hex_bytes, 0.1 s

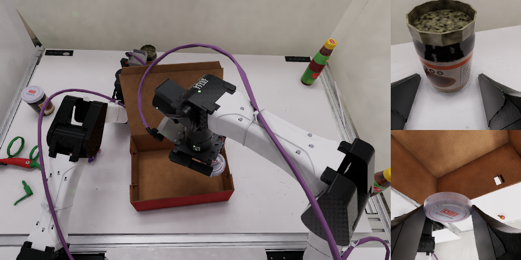R 61 560 237, 3 100 4, 40 -5 91, 62. L -151 686 674, 24 2 97, 97 -1 -24, 86. Camera 702, 3 86 51, 100 -4 0

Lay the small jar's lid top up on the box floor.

800800800800800800C1982580479C800800800061
